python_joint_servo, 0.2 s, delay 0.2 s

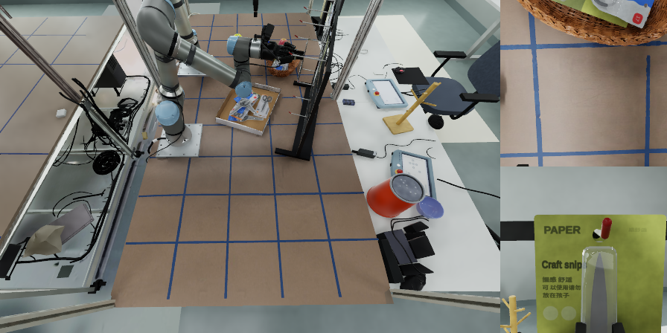R joints 94 -79 115 -217 -109 1, 651 -284 480, 96 -28 1, -28 -96 0, 17. L joints -74 -84 -94 -92 90 16, 469 371 354, 0 0 -100, 0 -100 0, 87. Camera 433 -1113 997, -1 48 -87, 100 -1 -1
right.servo_j([1.642, -1.383, 2.006, -3.788, -1.897, 0.009])
right.gripper.move(0.017)
left.servo_j([-1.286, -1.465, -1.648, -1.600, 1.571, 0.278])
left.gripper.move(0.087)

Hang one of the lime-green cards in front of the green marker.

right.servo_j([1.637, -1.371, 1.991, -3.785, -1.893, 0.009])
right.gripper.move(0.000)
